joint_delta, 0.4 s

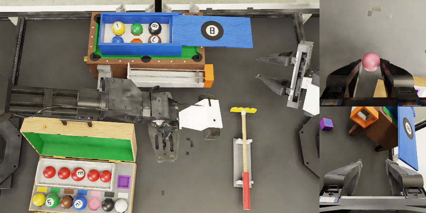R joints -61 -32 77 -66 -36 -10, 172 -248 134, 39 84 -38, 67 3 74, 39. L joints 2 26 -6 1 67 -2, 24 -9 77, 0 -6 -100, -100 -8 0, 28. Camera -144 -2 782, 33 0 -95, -1 -100 -1

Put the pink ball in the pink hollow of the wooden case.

R887509410667920904501 L405357579499486437472
